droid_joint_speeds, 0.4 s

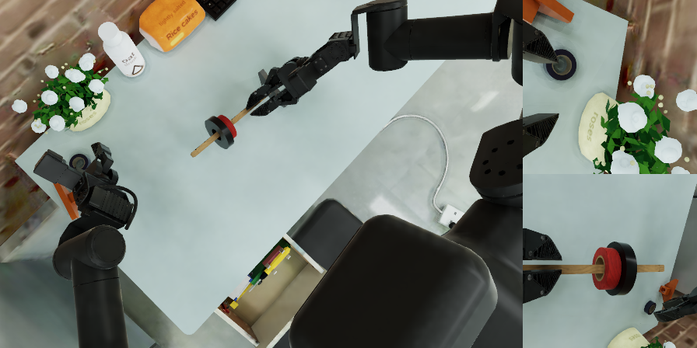R joints -30 -67 64 -91 -20 -15 30, 432 -193 81, 30 72 -62, 94 -11 33, 12. L joints -41 30 -52 -79 83 26 42, 625 159 65, 70 -6 -71, 8 -98 17, 61. Camera 199 22 998, 11 -12 -99, -73 -69 0

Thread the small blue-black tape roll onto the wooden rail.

[0.00, 0.00, 0.00, 0.00, 0.00, 0.00, 0.00, 1.00, -0.07, -0.11, 0.01, 0.22, -0.23, 0.07, -0.05, 0.44]
